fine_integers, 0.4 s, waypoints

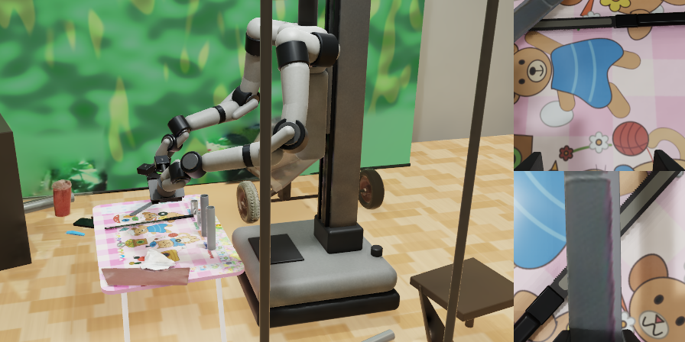R 507 -129 87, 21 26 -94, 75 -66 -2, 18. L 499 45 144, 5 -71 -70, -100 -7 0, 45. Base. Camera 622 1759 857, -22 -91 -34, -97 24 0
50710,-12889,8677,-26924,-12138,-4527,1843,49908,4529,14418,18251,-16939,7701,4476,0,0,0

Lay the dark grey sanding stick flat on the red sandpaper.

50704,-12628,9624,-24675,-15398,-4209,0,49912,4517,14403,18236,-16940,7719,4415,0,0,-1
